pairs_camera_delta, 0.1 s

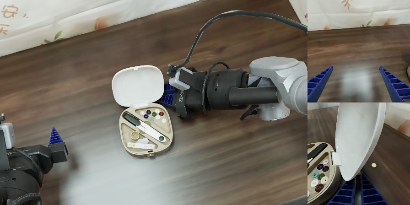R 1 -19 940, -87 3 49, 16 -92 34, 13. L -260 67 793, -13 -56 82, 99 -17 4, 103. Camera 881, 0 -35 -94

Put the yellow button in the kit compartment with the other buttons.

R: position x=+1 y=+1 z=+2 rotation rx=+0.0 ry=+0.2 rz=+0.4 grip=-10
